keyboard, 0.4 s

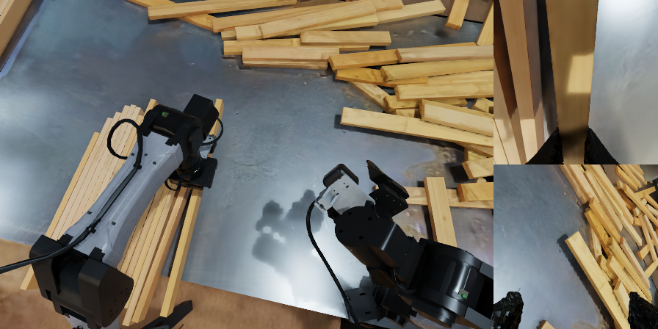R 206 502 150, 4 50 86, 58 -71 39, 70. L -114 649 178, 1 99 -10, 98 -3 -21, 16. Camera 750, 1 94 33, 100 -1 0

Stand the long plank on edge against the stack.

L> f8 e1 x16
